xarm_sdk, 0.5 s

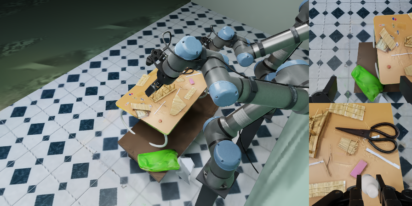R 452 -227 173, 43 -4 -90, -1 -100 4, 23. L 371 357 416, 48 -1 -88, 0 -100 1, 88. Camera -68 903 1073, 43 -54 -73, -78 -63 0
right.set_servo_cartesian([452.1, -226.8, 173.2, 177.4, -25.5, 0.7])
right.set_gripper_position(222)
left.set_servo_cartesian([371.1, 357.3, 415.5, 179.4, -28.7, 0.1])
left.set_gripper_position(850)

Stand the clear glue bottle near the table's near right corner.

right.set_servo_cartesian([414.5, -297.5, 76.3, 177.6, -25.7, 0.6])
right.set_gripper_position(2)
